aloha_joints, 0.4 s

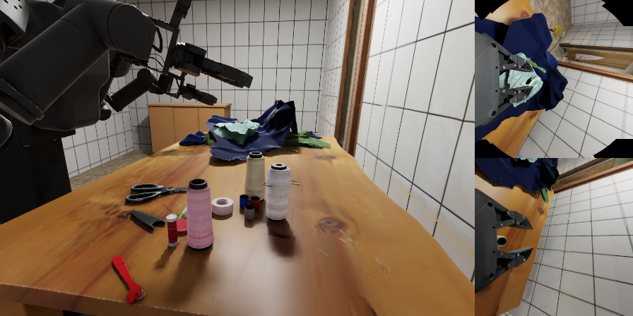R joints -32 -43 16 -136 -90 56 -51, 528 -108 307, 88 34 -33, 37 -93 2, 51. L joints 34 17 67 -143 86 52 27, 324 546 221, 85 37 -37, 48 -82 29, 41. Camera 568 -727 296, -9 96 -28, 100 10 1
[0.597, 0.297, 1.165, -2.498, 1.506, 0.910, 0.479, 0.38, -0.564, -0.744, 0.277, -2.372, -1.569, 0.974, -0.889, 0.47]

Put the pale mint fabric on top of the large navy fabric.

[0.650, 0.333, 1.227, -2.568, 1.516, 0.913, 0.502, 0.38, -0.564, -0.744, 0.277, -2.372, -1.569, 0.974, -0.889, 0.47]
